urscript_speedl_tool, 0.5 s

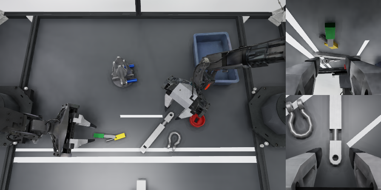R 90 656 136, -42 77 -48, -76 -1 64, 36. L -169 650 69, 73 68 -3, 7 -3 100, 34. Camera 704, -1 96 29, 100 1 0

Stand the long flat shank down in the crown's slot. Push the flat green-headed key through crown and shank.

speedl(in_tool([0.000, 0.000, 0.000, 0.00, 0.00, 0.00]), a=5) # right
rq_move(97) # right
speedl(in_tool([0.000, 0.000, -0.001, 0.00, -0.01, 0.00]), a=5) # left
rq_move(104) # left
